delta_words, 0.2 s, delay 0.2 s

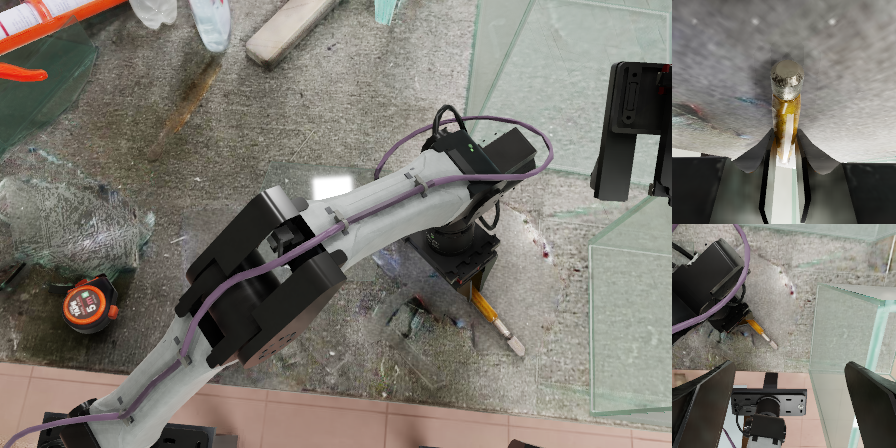R 269 481 205, 4 87 49, 100 -1 -7, 87. L 173 793 180, 15 97 -21, 79 2 62, 15. Camera 804, 0 95 32, 100 0 0

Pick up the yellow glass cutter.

L left 13 up 37 near 9 tipaway 5 cw 3 tipright 1 close 15
